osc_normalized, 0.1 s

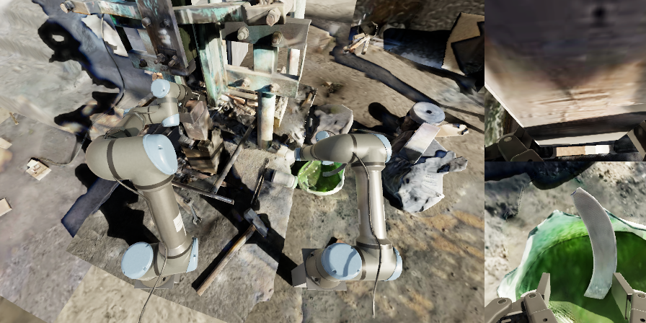R 700 -619 257, 4 -48 -88, -100 0 -4, 60. L 814 235 720, 65 -31 -69, 42 91 -1, 87. Camera -125 -23 1502, 55 1 -84, 1 -100 -1

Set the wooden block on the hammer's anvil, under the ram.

[0.000, 0.000, 0.000, 0.000, 0.000, 0.000, -0.37, 0.000, 0.000, 0.000, 0.000, 0.000, 0.000, -0.08]
